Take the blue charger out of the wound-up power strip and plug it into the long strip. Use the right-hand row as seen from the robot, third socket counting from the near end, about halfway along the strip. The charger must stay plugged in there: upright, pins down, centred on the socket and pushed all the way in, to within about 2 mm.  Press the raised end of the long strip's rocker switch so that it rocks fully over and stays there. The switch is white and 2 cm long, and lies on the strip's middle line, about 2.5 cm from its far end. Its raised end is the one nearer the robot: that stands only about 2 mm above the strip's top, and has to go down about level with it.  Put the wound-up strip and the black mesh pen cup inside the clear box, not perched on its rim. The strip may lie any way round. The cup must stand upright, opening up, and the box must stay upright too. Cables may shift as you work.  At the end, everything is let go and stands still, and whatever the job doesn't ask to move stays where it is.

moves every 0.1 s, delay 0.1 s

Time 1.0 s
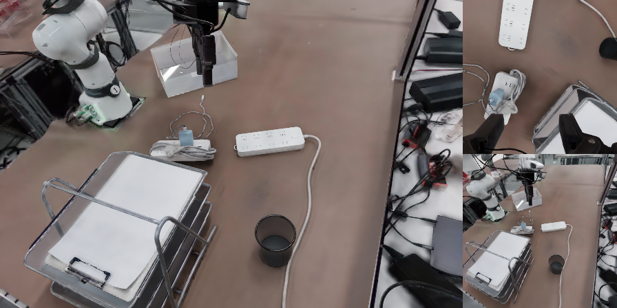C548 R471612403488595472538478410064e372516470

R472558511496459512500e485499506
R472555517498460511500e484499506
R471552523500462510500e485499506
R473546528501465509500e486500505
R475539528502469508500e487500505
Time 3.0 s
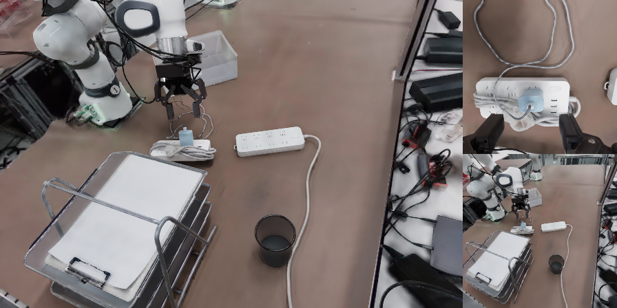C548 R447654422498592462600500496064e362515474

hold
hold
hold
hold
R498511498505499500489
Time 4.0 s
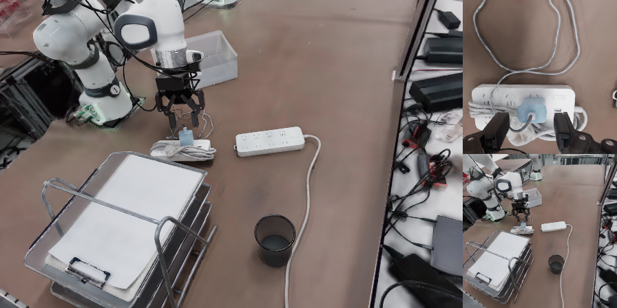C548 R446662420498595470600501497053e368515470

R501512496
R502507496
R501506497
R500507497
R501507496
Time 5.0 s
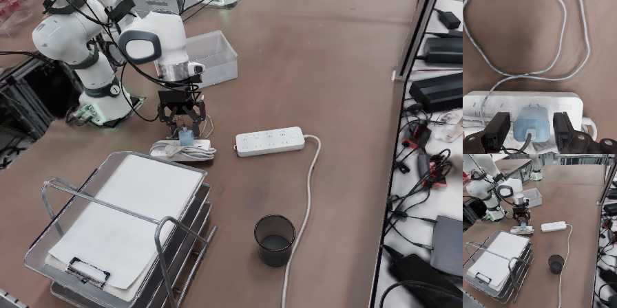C548 R446670418498596471600501497048e377517465

R500500500501500500460
R500500500501500500460
R500500500500500500460
R500500500500500500460
hold
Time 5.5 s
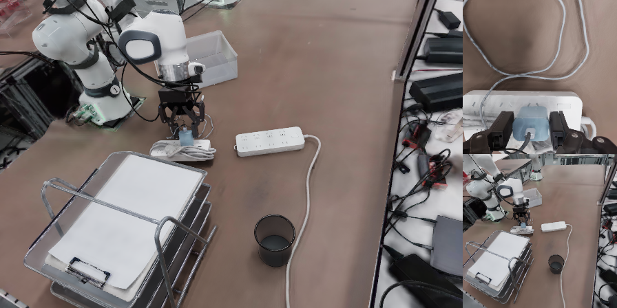C548 R446669418498596472600502497042e377517465

hold
hold
hold
hold
hold
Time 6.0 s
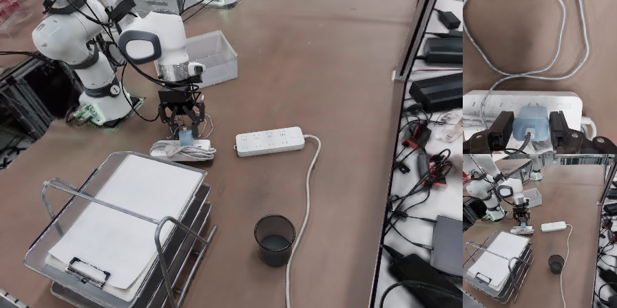C548 R446669418498596472600502497042e377517465

hold
hold
hold
hold
hold
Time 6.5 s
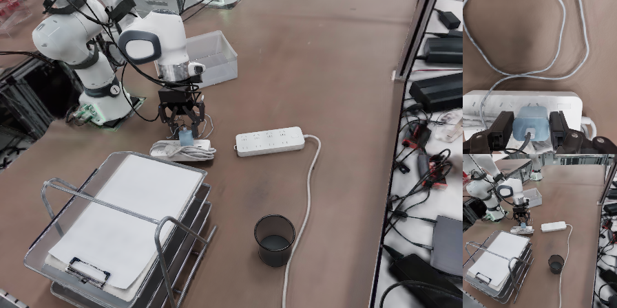C548 R446669418498596472600502497042e377517465

hold
hold
hold
hold
R500495502
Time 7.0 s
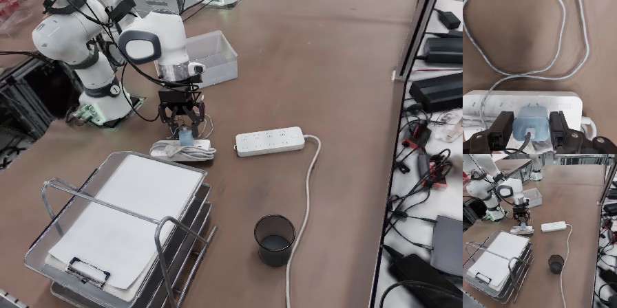C548 R446669418498596472600502497042e376516465

R501490504
R500483507
R500480508
R500468513
R500459517
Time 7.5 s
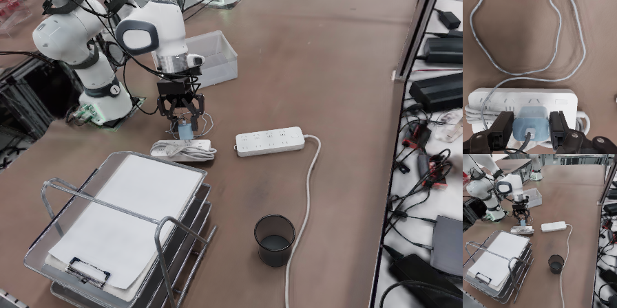C548 R446662421498596472600501497042e370515469

R499471513
R497492505
R499507499
R502502498
R501498498
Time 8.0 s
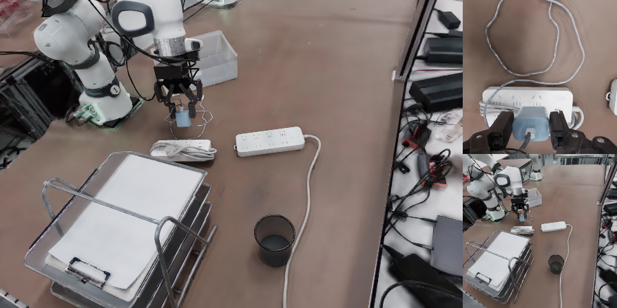C548 R446654425498596472600502497042e360515473

hold
hold
hold
hold
hold
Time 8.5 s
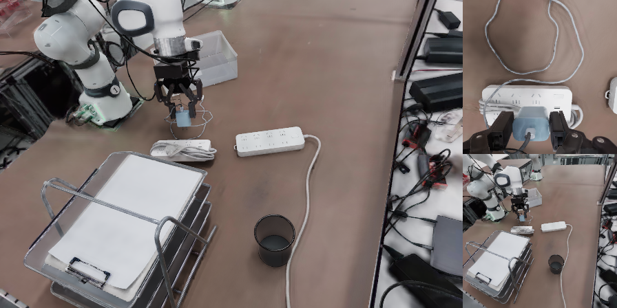C548 R446654424498596472600502497042e360515473

hold
hold
hold
hold
hold
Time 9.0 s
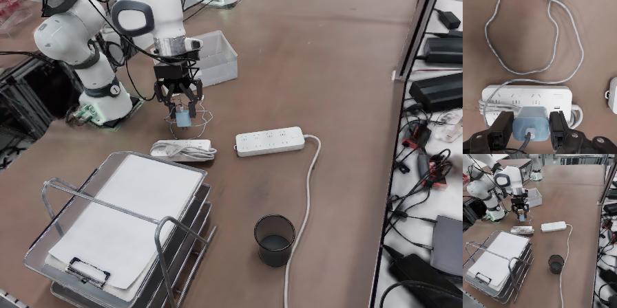C548 R446654424498596472600502497042e360515473

R503499498e502500500
R511496493e510500497
R523494486501500501490e523500493
R535494481503500503490e538500488
R546495479504499503490e548503484
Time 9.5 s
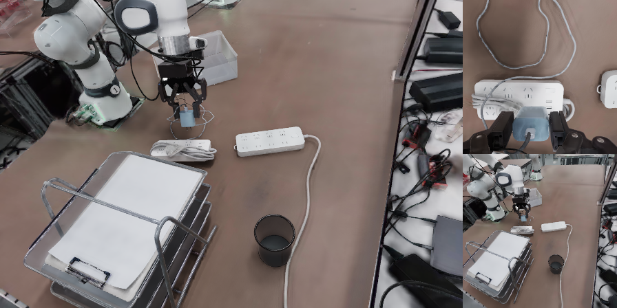C548 R452652421497596472600502497042e365516472

R553497479505499503490e552507481
R557500481507499503490e555511479
R562505484509498502490e557517477
R565509488510497501490e556522475
R563514492511497500490e552526475
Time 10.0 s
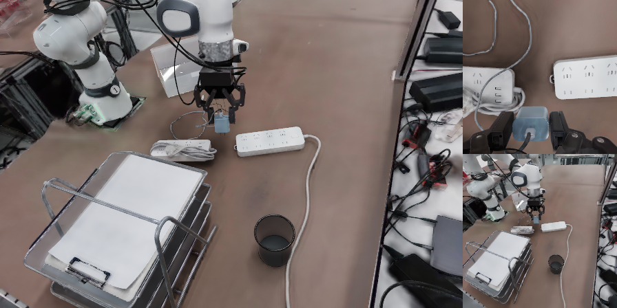C548 R481651411494598482600506500042e390521462

R560516495512497499490e548529475
R555517499512496498490e542530477
R547516502511496498490e534529480
R539514503509497498490e527526483
R530511503508498498490e520521487
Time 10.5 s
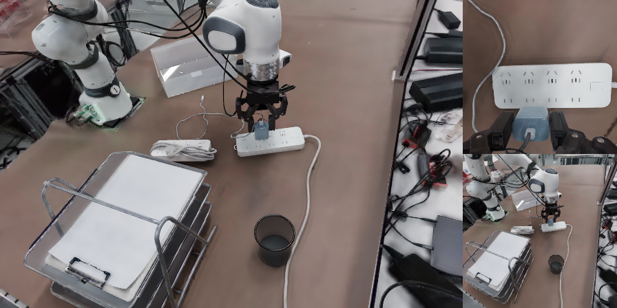C548 R508659410497600500600503507042e411534452

R517507502505499499490e511513491
R506503501e504505496
R502500502
hold
hold
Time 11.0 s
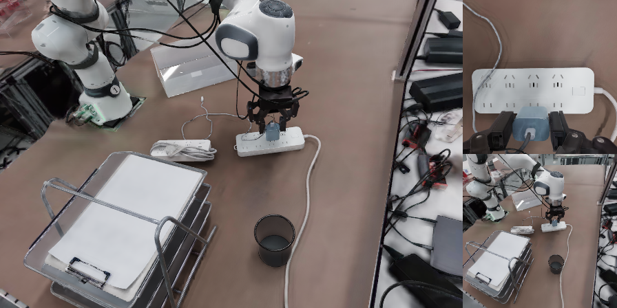C548 R514662411498600505600502509042e416539449

hold
hold
hold
hold
hold
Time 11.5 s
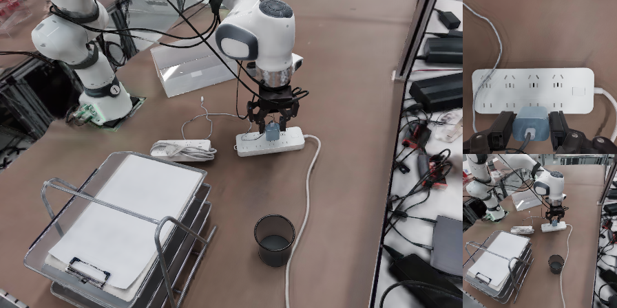C548 R514662411498600505600502509042e416539449

hold
hold
hold
hold
hold
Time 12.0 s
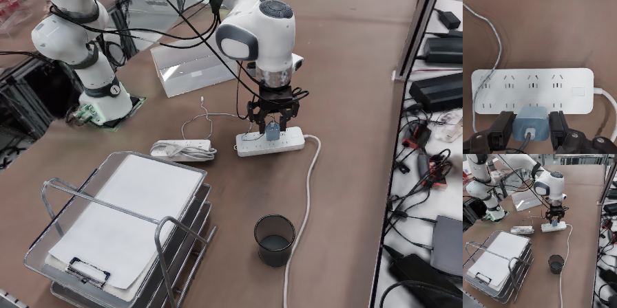C548 R514662411498600506600502509042e416539449

hold
hold
hold
hold
hold
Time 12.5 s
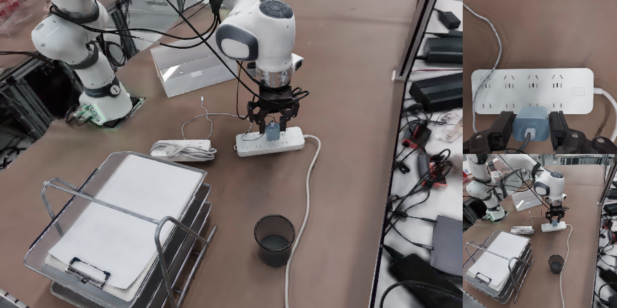C548 R514662411498600506600502509042e416539449

hold
hold
hold
hold
hold
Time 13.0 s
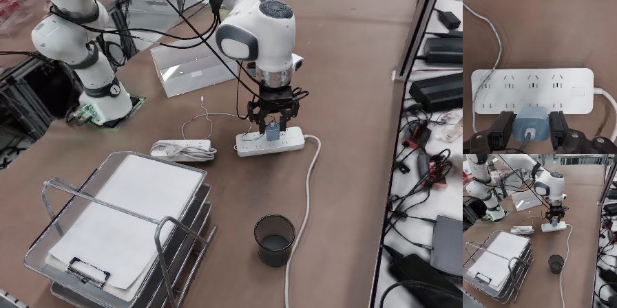C548 R514662411498600506600502509042e416539449

hold
hold
hold
hold
hold
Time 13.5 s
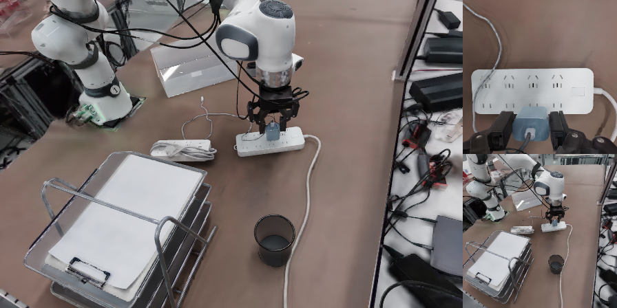C548 R514662411498600506600502509042e416539449

hold
hold
hold
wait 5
R499503501501500499490
R498506501
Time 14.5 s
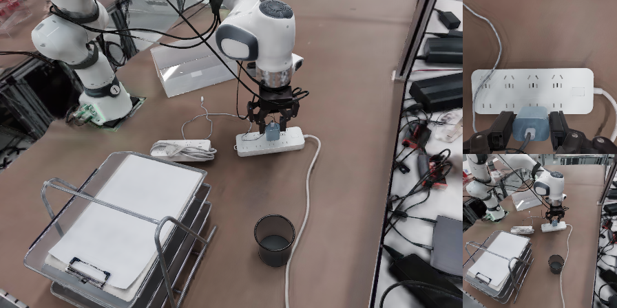C548 R514662411498600506600502509042e416539449

R497508501501500498490
R497507502501500498490
R499506502
R499506500
R500505500
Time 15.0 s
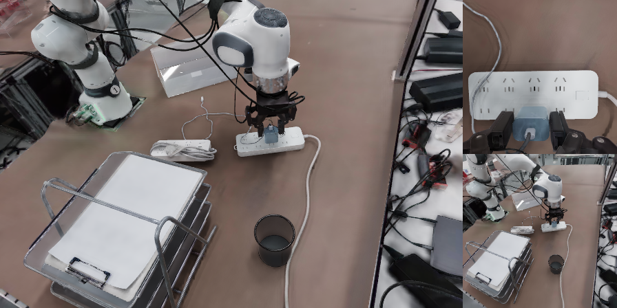C548 R513665412500600508600499509042e416539448

R500506500
R500506500
R500505500
R500507500
R500507500
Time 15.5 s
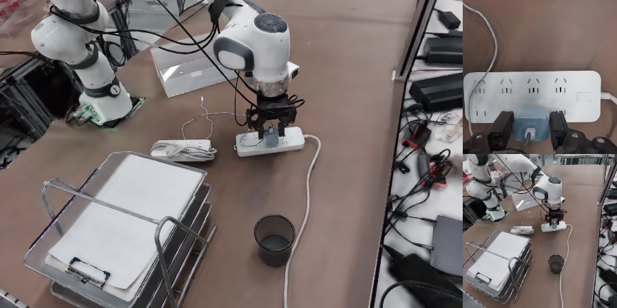C548 R513668412500600508600499509042e417540448

R500506500
R500507500
R500509500
R500510500
R500500500
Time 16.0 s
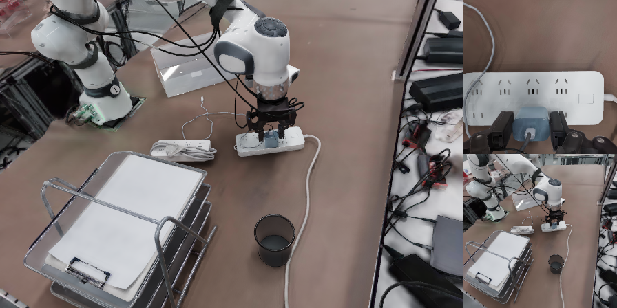C548 R513670412500600508600499509042e418541447

hold
hold
hold
hold
hold
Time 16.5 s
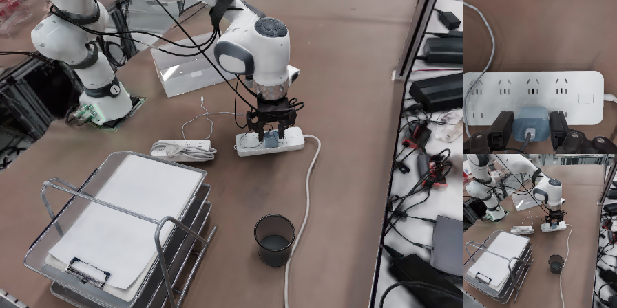C548 R513670412500600508600499509042e418541447

hold
hold
hold
hold
hold
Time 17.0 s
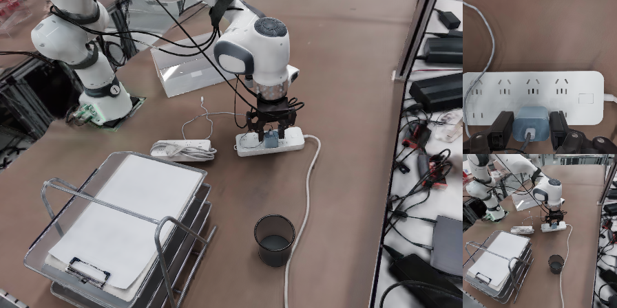C548 R513670412500600508600499509042e418541447

R500499500501500500514
R500499500501500500514
R500499500501500500514
R499499500500500501510
R499488499
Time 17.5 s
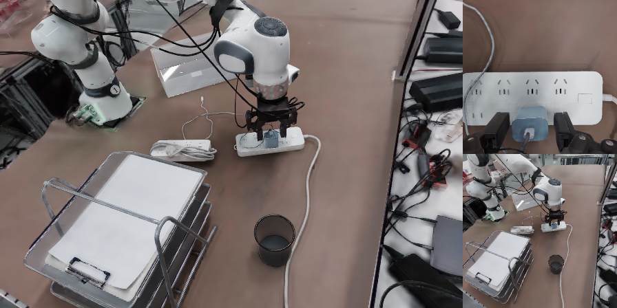C548 R513670412500600508600499509055e418541447

R500476499
R502466500
R504465502500500500500
R514480505499500496500
R521492507498501493500
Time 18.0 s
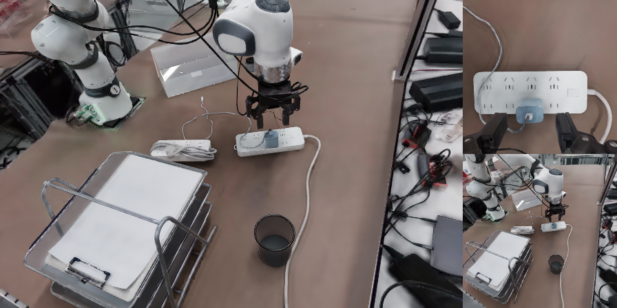C548 R516657412501600508600498509056e415537449

R525502509498501492460
R525502509498500493460
R526500508498500493460
R526501507498501493460
R522509506498501494460
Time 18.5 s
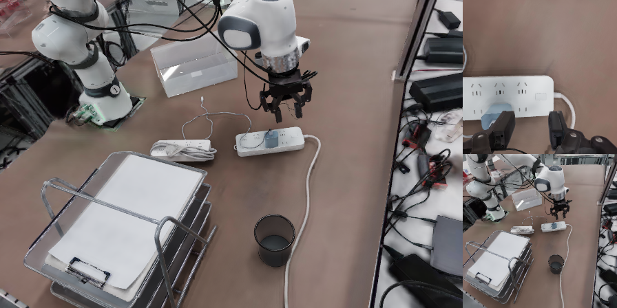C548 R528655417515599504598485509037e416538451

R519515505498500495467
R511521503499500497474
R505519500499500499481
R500516498500500500488
R501508498500500500495
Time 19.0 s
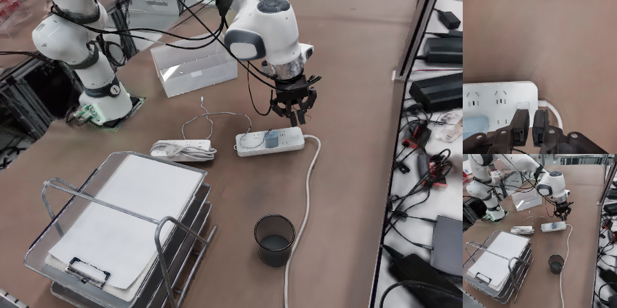C548 R534664419520598502597480509000e420542451

R501508499
R501507499
R500510500
R501509499
R500507499
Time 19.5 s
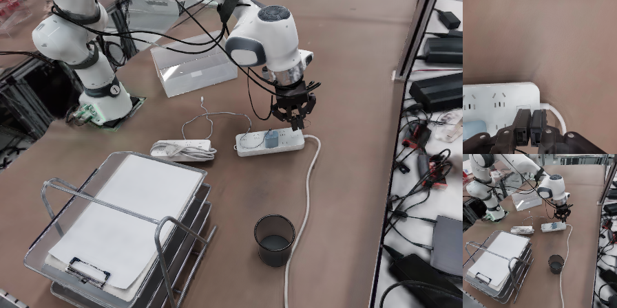C548 R534667419520598502598480509000e422544450

R500507499
R500507499
R501505499
R501502499
hold
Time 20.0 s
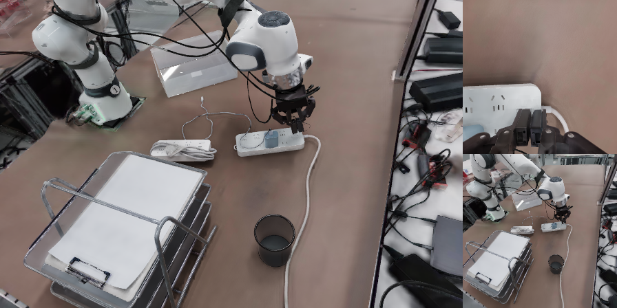C548 R534670419520598502598480509000e423545450

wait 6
R499503500
R499506500
R500506499
R501506499
R501505500
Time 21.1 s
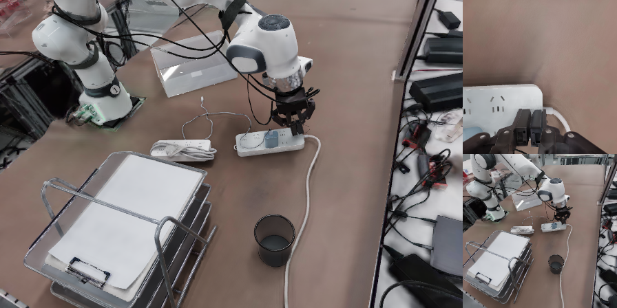C548 R534672419520598503598480509000e423546449

R500506500
R501506500
R500507500
R500509500
R500500500
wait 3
R500477500
R500453500
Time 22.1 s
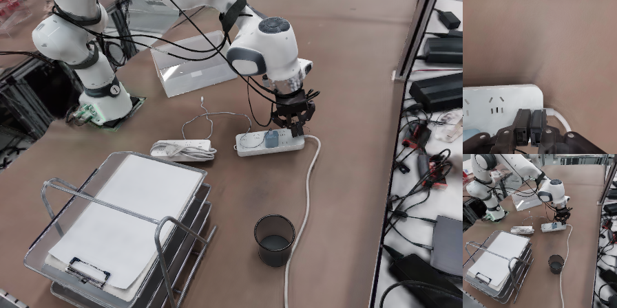C548 R535673418520598502597479509000e423546449

R498436501500500501540
R497439502501500501540
R499471501501500500540
R500494501501500500540
R500506501500500500540
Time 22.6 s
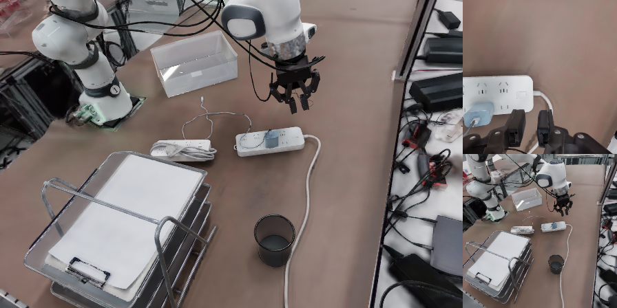C548 R534649418520598502598480509019e416537452

R501502501500500500540
R500498501500500500535
R499499501500500500528
R500499501500501500522
R500500501500500500516
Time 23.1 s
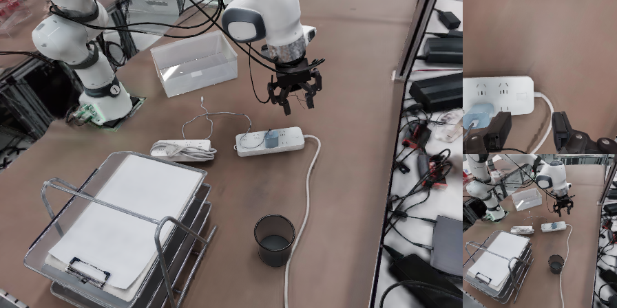C548 R534650418520598502598480509052e416537452

R500500500500500500509
hold
hold
hold
hold
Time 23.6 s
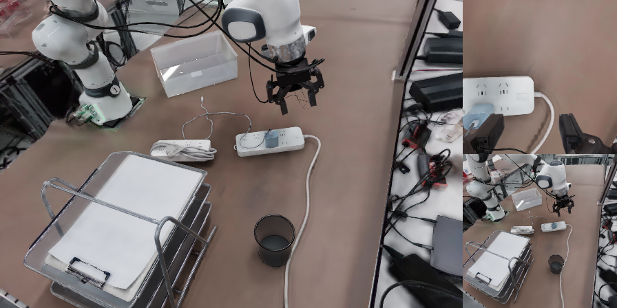C548 R534650418520598502598480509064e416537452

R499500500e499500500
R497500499500503500500e498498500
R492499497500506501500e496496500
R488499494500508501500e493494501
R484499492500511501500e491492501
R480500491500513501500e489491501
R477500491499515502500e487490502
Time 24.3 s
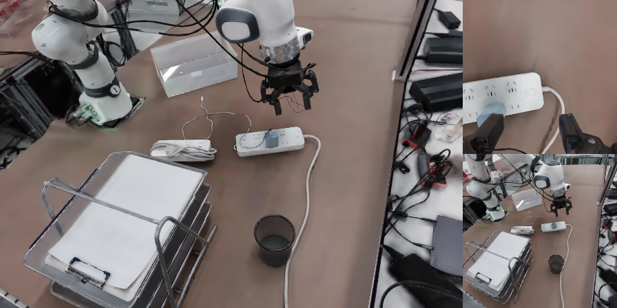C548 R529650416519598500598481494064e413535453

R474499490499517502500e486489503
R472499490499519502500e485488504
R468499489499520501500e483488504
R466500489499521501500e481487505
R464500490498522501500e481487505
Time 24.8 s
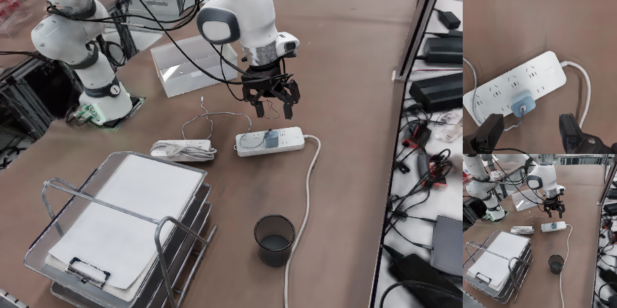C548 R515650410514599494590484460064e406529454

R463501491498523501500e480488506
R462501492498524500500e480488507
R461502493499525500500e479488508
R460502494498524499500e479489508
R460502496498524499500e478490509
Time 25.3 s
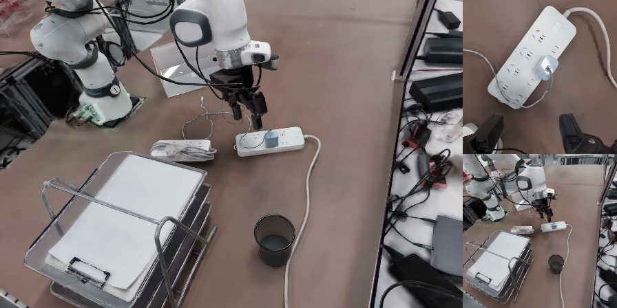C548 R495650406509599487564484425064e395523457

R459503497497524499500e478490510
R461503499498523499500e479491510
R463503499498523498500e480492510
R462504500498522498500e480493511
R464504501497521498500e481494511
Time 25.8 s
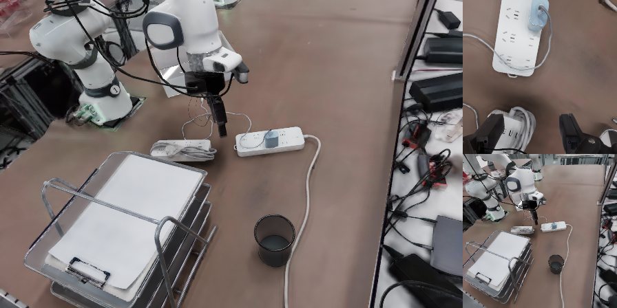C548 R474652405504598481525481405064e385519462

R467504503497520498500e482495511
R469504503498518498500e484496510
R471504503498516498500e485496510
R475504503498515498500e487497509
R478504504498513498500e488498508
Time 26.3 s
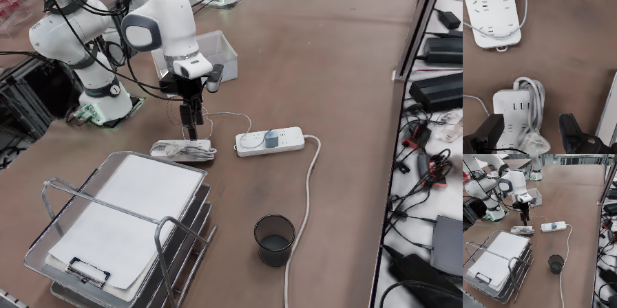C548 R458655406500597477490477403064e376516467

R482503503499511498500e490498507
R485502502499508498500e492499506
R490501501499506499500e494499504
R495501501499503500500e497500502
Re499500501
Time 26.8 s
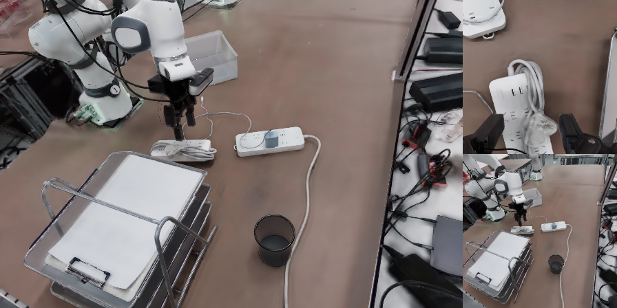C548 R450656407498597476474476406064e372516470

hold
hold
hold
hold
R500510495500500500486
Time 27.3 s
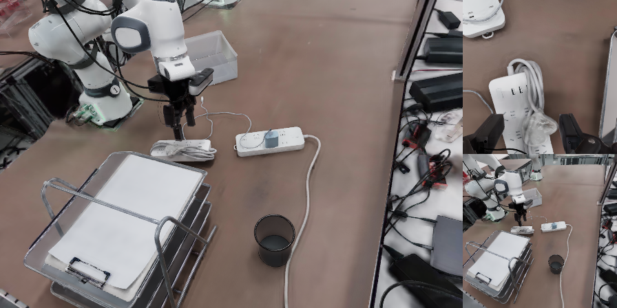C548 R450656407498597476474476407064e373516469

R501519491501499500486
R502517492501499499488
R502514494500500499495
R501511496
R500515496
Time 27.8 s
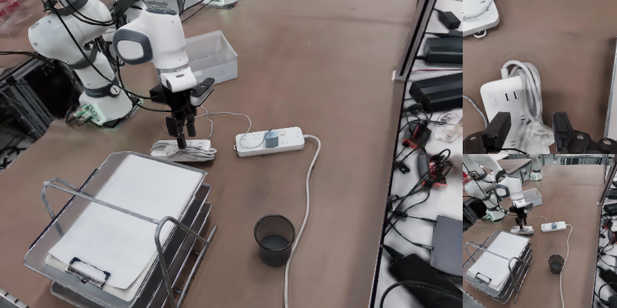C548 R450663405499597476474477406050e378517464

R501512496
R501507496
R501506498
R501508497
R501508497
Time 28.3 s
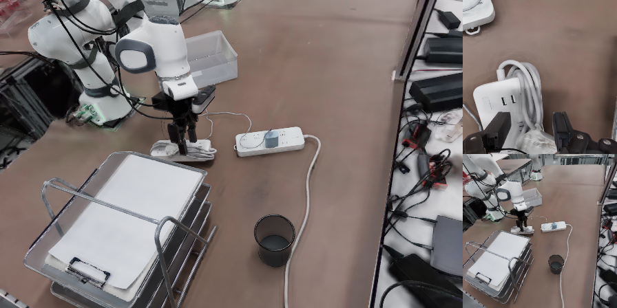C548 R450668404499597476474477406050e381518460

R500508497
R500507498
R500504498500499500460
R501501499500499500460
R501499499500500500460
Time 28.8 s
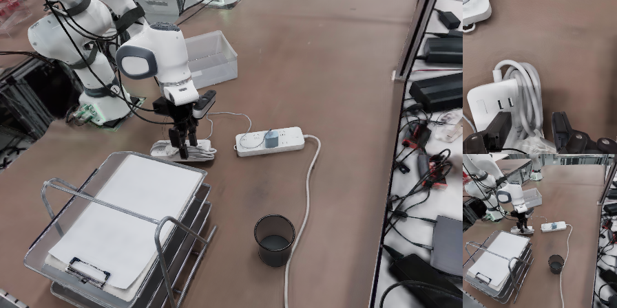C548 R450671403499597476474477406045e384519458

R501500500500500500460
R500500500501500500466
R500500500501500500473
R500500500500500500479
R500500500500500500479
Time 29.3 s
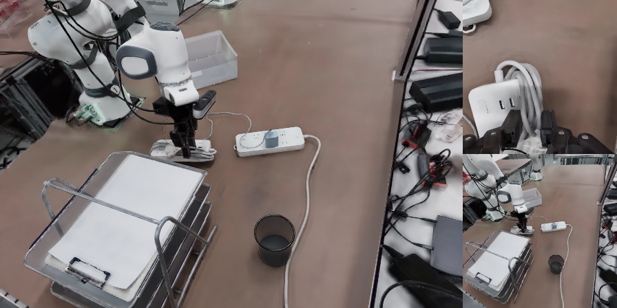C548 R450671403499597477474477406022e384519458

R500500500500500500479
hold
hold
hold
hold
hold
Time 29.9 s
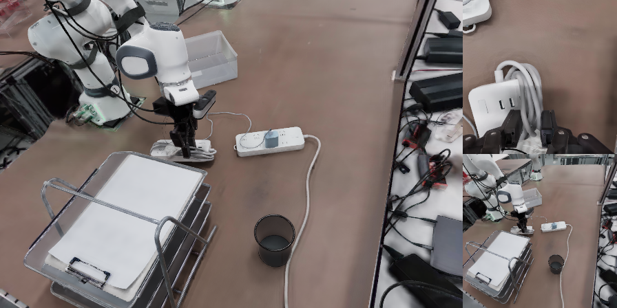C548 R450671403499597477474477406022e383519458

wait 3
R500489500
R500478500
R500462506
R499456513
R498455522
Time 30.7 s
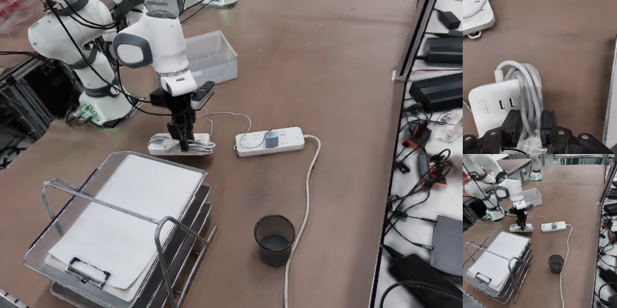C548 R450661404499597477474477406022e377517465

R498456525
R499457527
R499457527
R499474515
R499491504
